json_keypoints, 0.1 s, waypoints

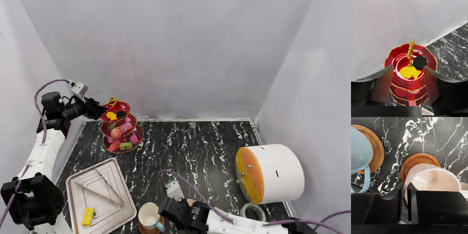R 154 -49 80, 47 22 -86, 49 -87 5, 7. L 550 311 324, 81 -57 -15, -57 -82 1, 57. Camera -52 -33 857, 70 0 -71, 0 -100 0
{"right": {"points": [97.7, -74.7, 183.1, 147.5, -36.9, 79.8, 160.7, -60.3, 81.1]}, "left": {"points": [452.8, 379.5, 342.3, 527.8, 279.7, 324.8, 571.9, 342.7, 324.2]}}

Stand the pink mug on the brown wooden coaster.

{"right": {"points": [98.6, -71.3, 179.4, 142.6, -20.5, 76.6, 168.4, -65.8, 78.6]}, "left": {"points": [453.0, 379.5, 343.9, 528.1, 280.1, 325.6, 571.8, 342.2, 325.4]}}
